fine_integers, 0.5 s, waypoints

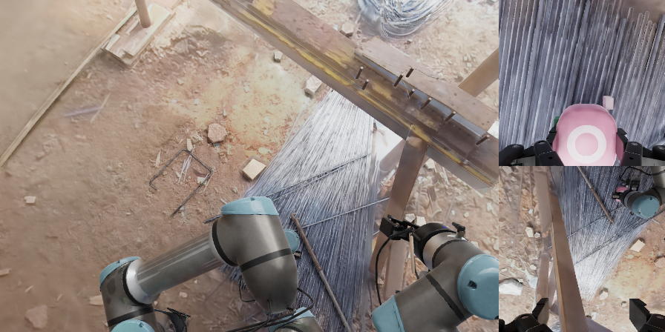R 378 -303 716, 48 3 -88, -1 100 2, 87. L 356 -83 32, 1 0 -100, 3 100 0, 63. Camera 145 -7 1506, 34 7 -94, 21 -98 0
37763,-30342,71561,-126,26434,333,8699,35590,-8311,3212,525,31361,-13,6341

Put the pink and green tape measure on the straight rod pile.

37764,-30342,71566,-126,26434,332,8701,35477,-8193,2185,568,31402,66,8760
